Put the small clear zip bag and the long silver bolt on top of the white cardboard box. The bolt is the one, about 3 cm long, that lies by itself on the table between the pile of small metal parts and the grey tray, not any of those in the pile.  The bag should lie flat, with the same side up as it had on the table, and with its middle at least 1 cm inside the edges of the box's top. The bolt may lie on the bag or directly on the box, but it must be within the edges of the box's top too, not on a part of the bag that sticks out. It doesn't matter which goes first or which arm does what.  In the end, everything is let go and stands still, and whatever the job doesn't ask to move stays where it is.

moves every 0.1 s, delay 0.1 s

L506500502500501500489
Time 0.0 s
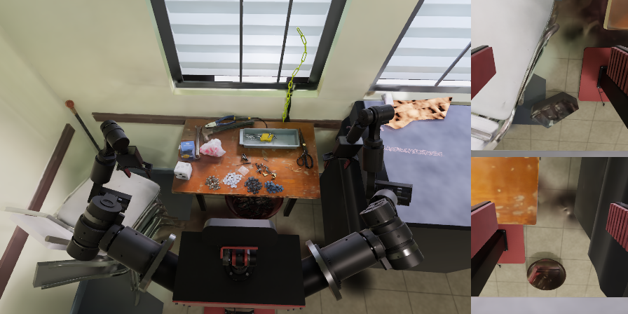C558 R611773404500600498600500497087e634741359 L382772397499600498600501497088e356744360

R500498502 L512502503501502499489
R500497502 L526503507502504499492e497493505
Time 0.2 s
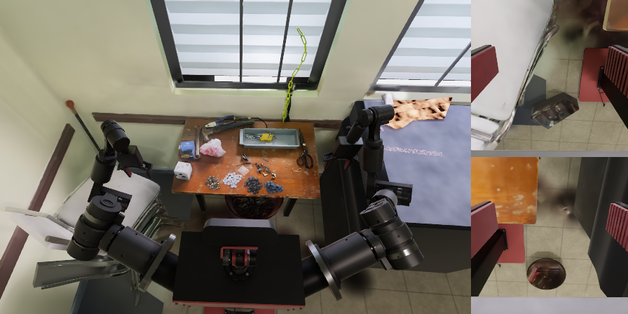C558 R611773404500600498600500497087e635741359 L383772397498600498600502496080e356743361

R501498501 L538504510502505498500e499491509
L550504515503508498500
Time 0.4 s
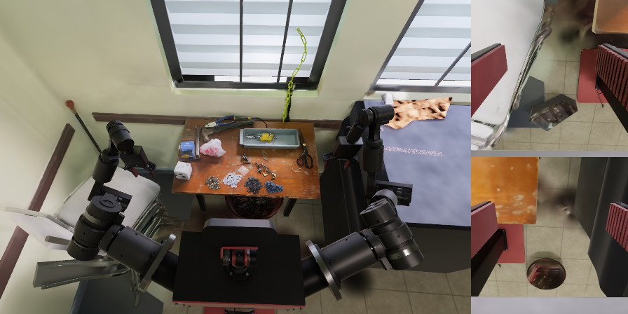C558 R611773404500600498600500497087e635741359 L390773398499600500600501493073e357742362

L560505518504509498500
L566506519505511498500
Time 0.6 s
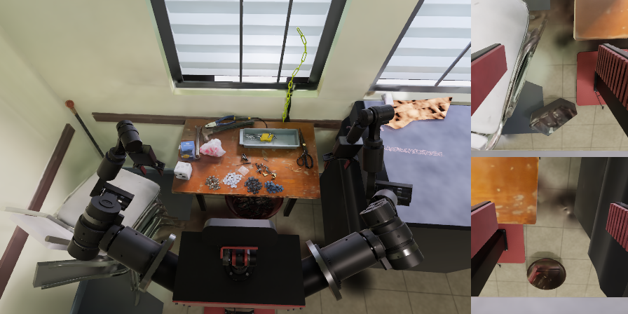C558 R611773404500600498600500497087e635741359 L400773401500600502599500488074e360741365

L567506519505512498500e529495519
L567506519505513497500e529494517
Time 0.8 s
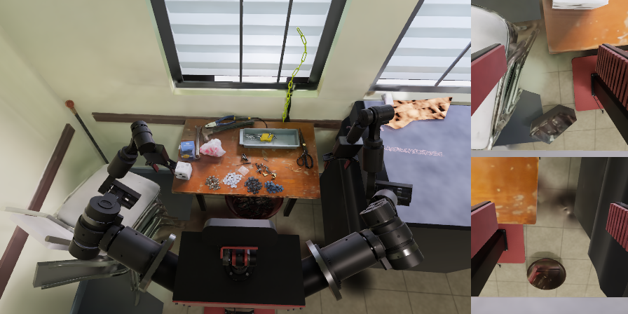C558 R611773404500600498600500497087e635741359 L414775405502600506598499480074e367741369

L566507519506513497500
L567508519506513497500
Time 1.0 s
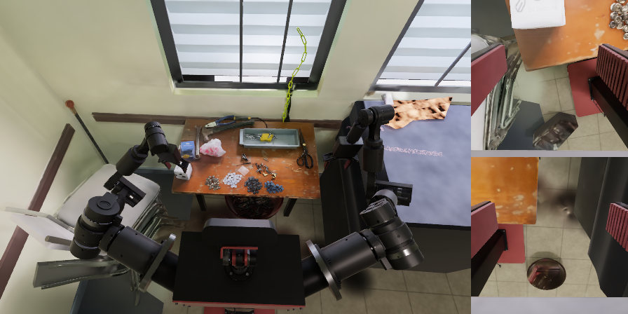C558 R611773404500600498600500497087e635741359 L428776409505599509596498470074e373739372

L567508519506514497500
L567508519505513497500
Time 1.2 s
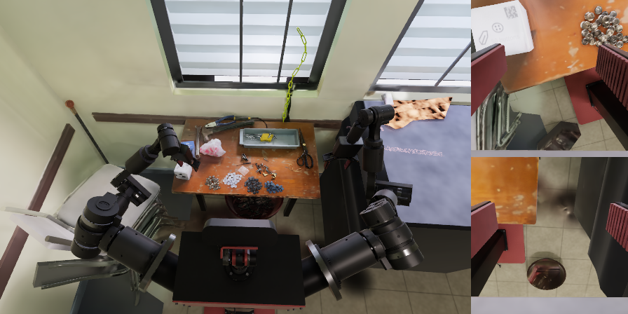C558 R611773404500600498600500497087e635741359 L441778412508599513592498461074e380739374

L567509518505513497500
L567510518505512497500
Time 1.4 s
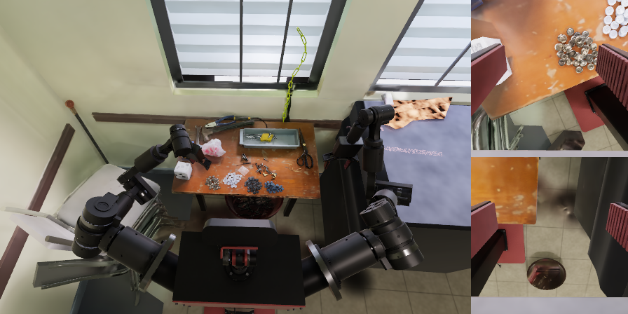C558 R611773404500600498600500497087e635741359 L455780416511598516588498452074e386738376

L567511518505511498500
L566513518505510498500
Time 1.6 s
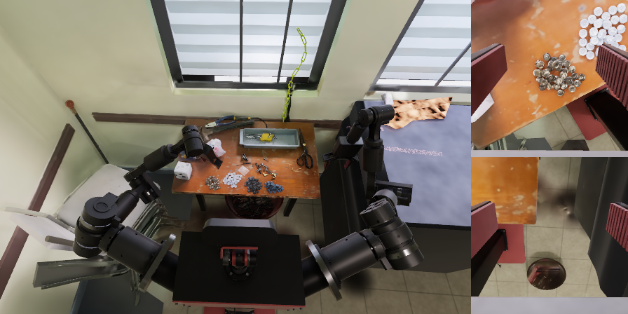C558 R611773404500600498600500497087e635741359 L468782419514597518583498444074e393736378

L566515518504510498500
L560520516503508498500
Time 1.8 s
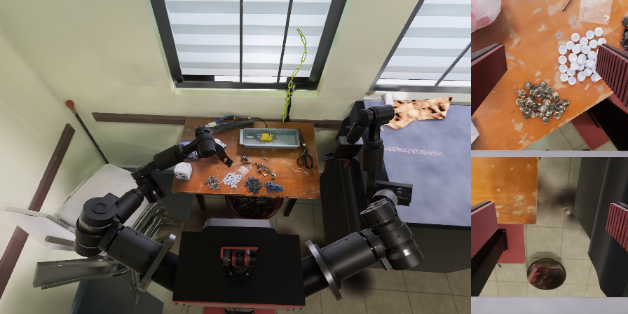C558 R611773404500600498600500497087e635741359 L482785423517596521579499438074e401734378

L556523514503506498500
L543528510502505499500
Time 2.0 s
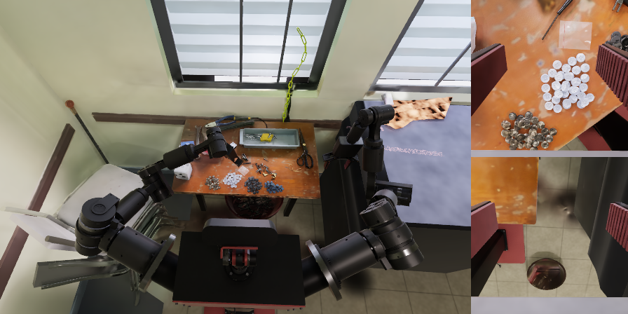C558 R611773404500600498600500497087e635741359 L494789426519596522575500434074e408733378

L531532506501503499500
L517531502
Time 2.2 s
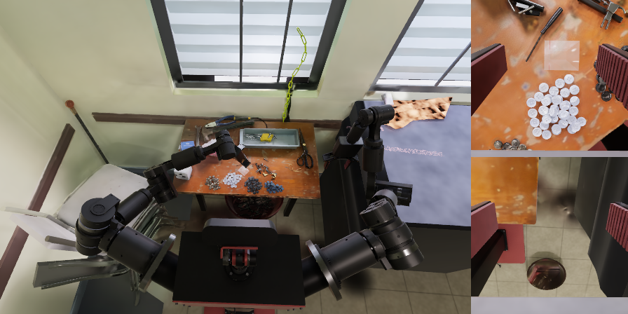C558 R611773404500600498600500497087e635741359 L502795428521595523573501432074e413732377

L508528499
L503520498
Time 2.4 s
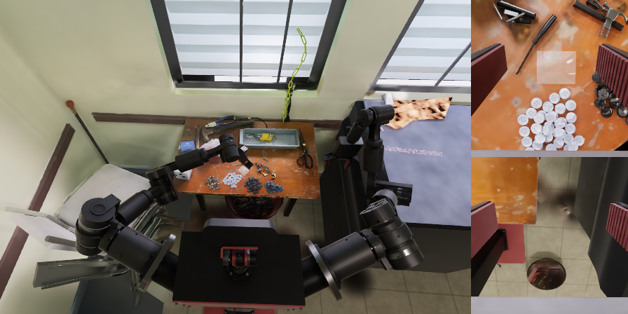C558 R611773404500600498600500497087e635741359 L505800429522595523573501431074e415733376

L502513498e498499501
L501506498e498497503
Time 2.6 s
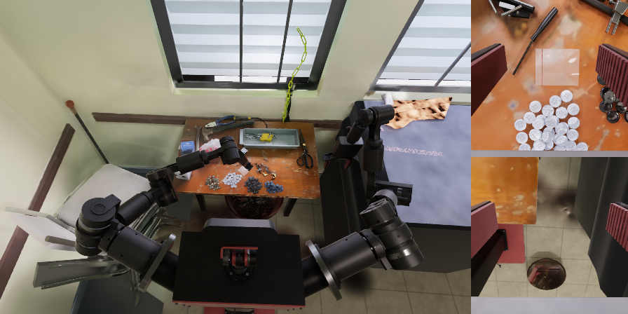C558 R611773404500600498600500497087e635741359 L505804429521595523573500431074e414734375

L499503498
L501500498
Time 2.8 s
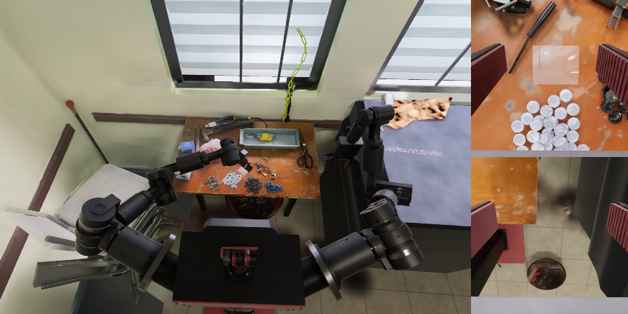C558 R611773404500600498600500497087e635741359 L505806429521595523572501431074e414734376

L502500498
L502500499
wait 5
L501505498499500500489
